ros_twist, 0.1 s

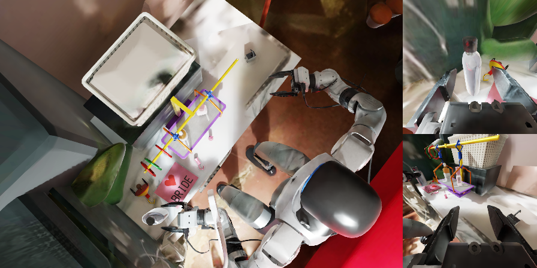R 252 -242 127, 73 66 -18, 67 -74 -2, 50. L 260 306 87, 76 63 -16, 64 -77 0, 61. Camera 246 141 1170, 8 -11 -99, -78 -63 0

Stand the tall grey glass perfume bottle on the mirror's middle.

right_twist: {linear: {x: 0.000, y: 0.000, z: 0.000}, angular: {x: 0.00, y: 0.00, z: 0.00}}
right_gripper: {position: 0.050}
left_twist: {linear: {x: 0.050, y: 0.047, z: -0.024}, angular: {x: 0.00, y: -0.03, z: -0.03}}
left_gripper: {position: 0.061}
